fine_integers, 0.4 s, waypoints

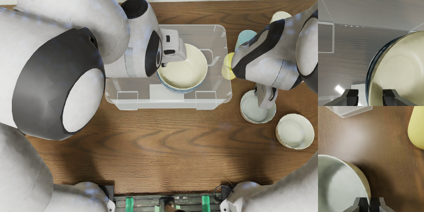R 371 -312 45, -23 3 -97, 96 -14 -23, 2. L 435 34 110, 0 -20 -98, 2 -98 20, 29. Camera 30 38 891, 32 -1 -95, 0 -100 1
37136,-31161,4505,-22326,-19362,2338,242,43548,3387,11007,29399,320,-23,2921

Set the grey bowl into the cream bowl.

37724,-29180,16495,-21095,-20863,2461,0,43533,4253,17646,29163,613,-310,2999
